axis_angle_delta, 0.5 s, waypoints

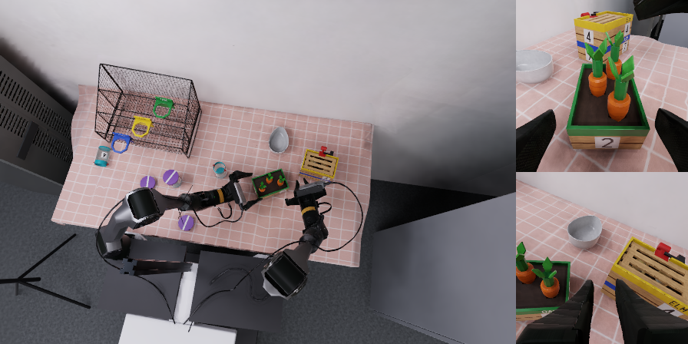R 306 -332 136, 84 22 -50, 36 -91 21, 21. L 283 -160 63, 45 -83 -34, -88 -48 1, 99. Camera -6 -209 1212, 29 4 -96, 14 -99 1

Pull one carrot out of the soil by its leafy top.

right position: -3.0 5.4 -1.8; rotation: 0.81 0.31 0.49 14.2; gripper: 2.0
